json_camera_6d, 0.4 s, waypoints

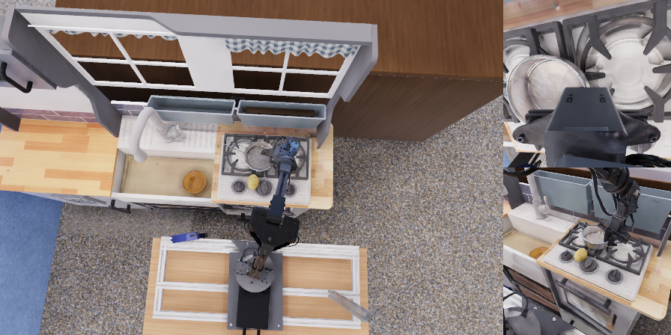R 70 -25 1031, -20 19 96, 95 26 15, 7. Camera 1045, 0 -22 -98
{"arm": {"position": [0.070, -0.025, 1.031], "rotation": [0.219, -0.947, 0.236, 0.954, 0.259, 0.152], "gripper": 0.007}}

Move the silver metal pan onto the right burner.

{"arm": {"position": [0.072, -0.029, 1.014], "rotation": [0.218, -0.953, 0.211, 0.958, 0.250, 0.142], "gripper": 0.000}}
